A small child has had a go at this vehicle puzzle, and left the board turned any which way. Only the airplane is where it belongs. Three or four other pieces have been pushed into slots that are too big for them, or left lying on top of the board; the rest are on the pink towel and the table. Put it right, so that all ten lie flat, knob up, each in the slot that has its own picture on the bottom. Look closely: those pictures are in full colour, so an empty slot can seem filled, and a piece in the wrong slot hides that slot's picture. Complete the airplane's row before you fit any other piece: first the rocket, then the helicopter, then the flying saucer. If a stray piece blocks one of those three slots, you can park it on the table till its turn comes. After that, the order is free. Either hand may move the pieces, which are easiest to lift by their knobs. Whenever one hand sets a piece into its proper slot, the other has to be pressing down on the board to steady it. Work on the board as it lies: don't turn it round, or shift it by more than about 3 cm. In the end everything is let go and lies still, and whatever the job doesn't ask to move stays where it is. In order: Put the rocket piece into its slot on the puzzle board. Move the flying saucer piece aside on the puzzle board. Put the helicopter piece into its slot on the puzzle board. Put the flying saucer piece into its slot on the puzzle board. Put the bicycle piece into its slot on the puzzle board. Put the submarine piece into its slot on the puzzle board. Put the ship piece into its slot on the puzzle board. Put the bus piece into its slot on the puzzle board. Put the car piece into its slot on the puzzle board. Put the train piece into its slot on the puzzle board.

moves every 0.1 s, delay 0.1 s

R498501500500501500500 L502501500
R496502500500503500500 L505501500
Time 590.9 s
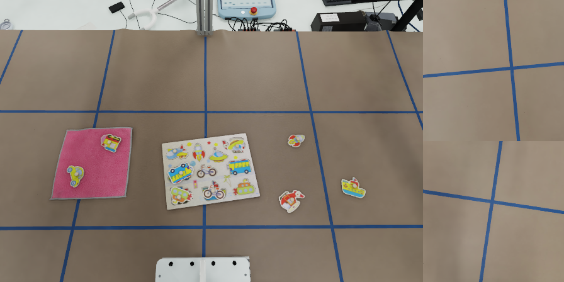C570 R698615314515599498598485514088 L291612316495600505600505491088

R483507500502511500500 L518505499500500498500
R471511500503518501500 L531508498499501497500
R449519501505532501500 L554513496499501495500
R432526500506543502500 L572518495498501493500
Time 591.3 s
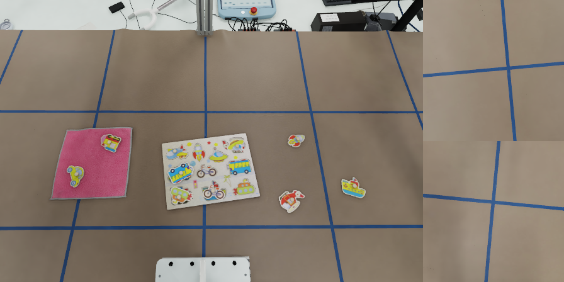C570 R694617314515599498599485504088 L295613316497600505600503491088

R417532500507553503492 L589522494498501491500
R406536500508559503492 L600525493498501490500
R400538500508563503483 L607527492498501490492
R396540500508565503483 L610528492498501489492
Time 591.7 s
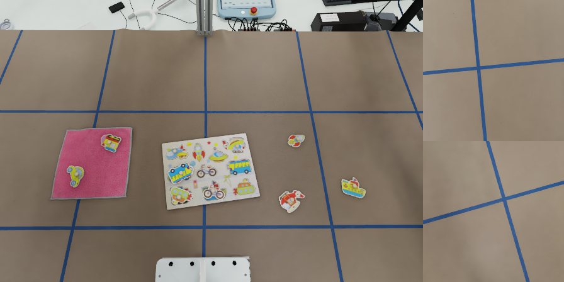C570 R677624314512599498593488466086 L314618315503600504600497491088

R392540500508567503479 L612528491498502489483
R390542500508569503483 L613528491498502489483
R387543500507571504479 L613528491497502489478
R384544500507573504483 L614528491498502489482
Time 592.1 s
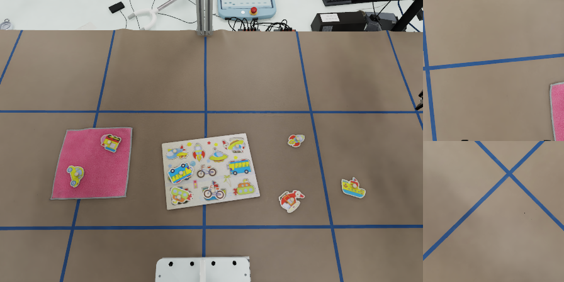C570 R655632314510600499566493425068 L340625313512599502599488490077

R381545500506575504480 L614528491497502489478
R379547500505577504483 L614528491498501489482
R376547499505578504479 L614528491498501489478
R374548499504580504483 L614529491498501489482
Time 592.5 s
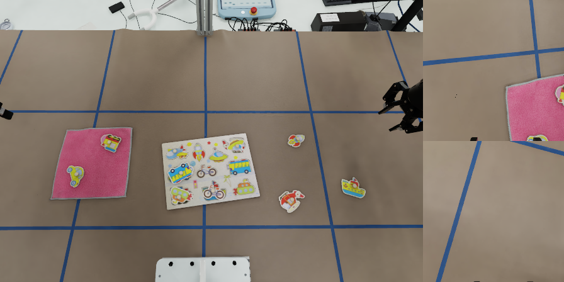C570 R628643314506600499513499401049 L370633311522598499597478489057

R373548499503579504479 L613529491498501489478
R372547499503578504483 L613529491497501489483
R382543499502571504488 L613528491497502489478
R394538499502563504492 L613528491498502489483
